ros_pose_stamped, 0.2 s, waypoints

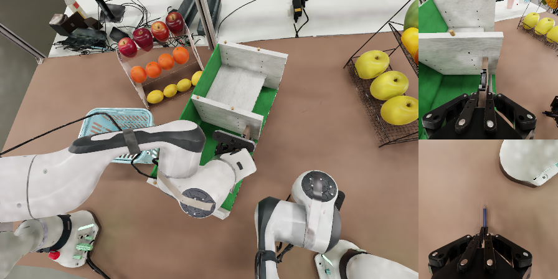R 191 -393 33, -5 -12 -99, -91 42 0, 6. L 345 -168 178, 56 -19 -81, -33 -94 0, 16. Camera 156 -193 845, 31 19 -93, 9 -98 -17
right_pose: {position: {x: 0.1912, y: -0.3930, z: 0.0326}, orientation: {x: 0.536, y: -0.842, z: 0.035, w: 0.054}}
right_gripper: {position: 0.0061}
left_pose: {position: {x: 0.3446, y: -0.1679, z: 0.1779}, orientation: {x: 0.937, y: -0.160, z: 0.306, w: 0.049}}
left_gripper: {position: 0.0161}

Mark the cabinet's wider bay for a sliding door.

right_pose: {position: {x: 0.2468, y: -0.3928, z: 0.0624}, orientation: {x: 0.639, y: -0.769, z: 0.004, w: -0.014}}
right_gripper: {position: 0.0004}
left_pose: {position: {x: 0.3434, y: -0.1674, z: 0.1747}, orientation: {x: 0.938, y: -0.159, z: 0.305, w: 0.049}}
left_gripper: {position: 0.0003}
